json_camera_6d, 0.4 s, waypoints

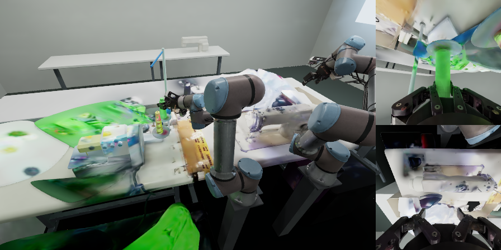R 749 -255 1113, -11 42 90, -97 14 -18, 87. L -173 -137 1152, -80 -3 60, -53 52 -67, 37. Camera 1048, 0 -79 -61
{"right": {"position": [0.749, -0.255, 1.113], "rotation": [0.201, 0.898, -0.390, -0.974, 0.141, -0.178], "gripper": 0.087}, "left": {"position": [-0.173, -0.137, 1.152], "rotation": [0.291, 0.856, 0.428, -0.531, 0.516, -0.672], "gripper": 0.037}}

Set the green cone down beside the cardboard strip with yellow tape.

{"right": {"position": [0.749, -0.255, 1.113], "rotation": [0.201, 0.898, -0.390, -0.974, 0.141, -0.178], "gripper": 0.087}, "left": {"position": [-0.173, -0.171, 1.125], "rotation": [0.291, 0.859, 0.422, -0.536, 0.512, -0.672], "gripper": 0.000}}
